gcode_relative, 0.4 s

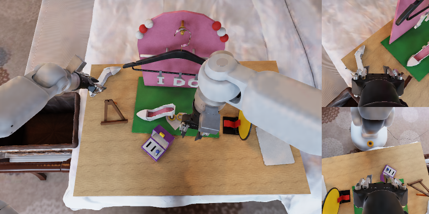R 384 -18 376, -16 12 -98, 5 99 11, 39. L 614 372 229, 45 -20 -87, -56 -83 -9, 48. Camera 167 26 1077, 40 8 -91, 14 -99 -2

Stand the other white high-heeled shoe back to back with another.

T1 G91 G1 X0.0 Y0.0 Z0.0 A0.0 B0.0 C0.0 S40.0
T2 G91 G1 X28.6 Y26.2 Z-27.7 A-1.1 B-1.2 C6.1 S46.9
